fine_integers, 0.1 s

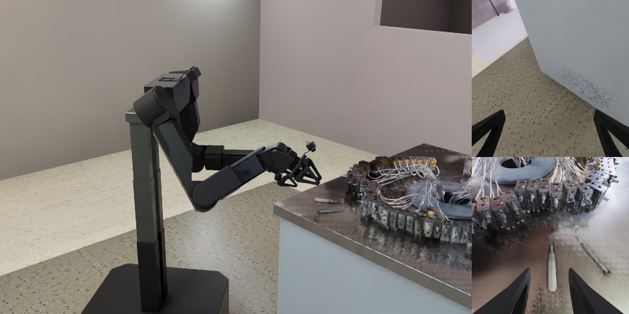R 701 -214 81, 84 -11 -52, -14 -99 -1, 41. L 608 269 -121, 84 8 -54, 1 -99 -14, 99. Base. Camera 676 -1950 792, -14 93 -34, 99 15 0
70059,-21422,8086,26827,-1908,14995,4118,60794,26944,-12139,-26513,902,-14415,9912,0,0,0

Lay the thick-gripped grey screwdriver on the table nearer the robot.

70423,-21354,6696,27041,-1650,14759,4296,60794,26944,-12139,-26513,902,-14415,9912,0,0,0
